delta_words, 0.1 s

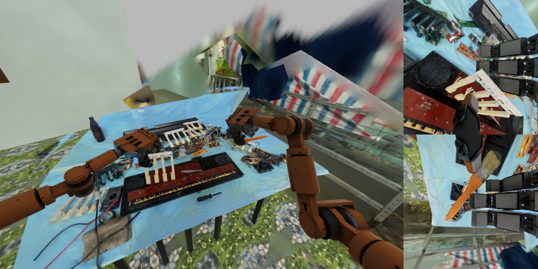R 227 406 623, 49 85 -19, -48 8 -87, 13, tips -137 -56 127, -142 -98 115, -84 -96 111, -64 -122 100. L -277 489 555, -12 99 -6, -27 2 96, 29, tips -135 65 123, -127 99 123, -101 123 122, -78 148 111. Base. Camera 609, 0 50 86, 100 1 0

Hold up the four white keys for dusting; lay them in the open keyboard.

R right 0 tipaway 0 close 2t500500500i499499501m500500500r500500500 L left 2 away 1 close 6t500500500i505495498m505495498r504495498 B500500500
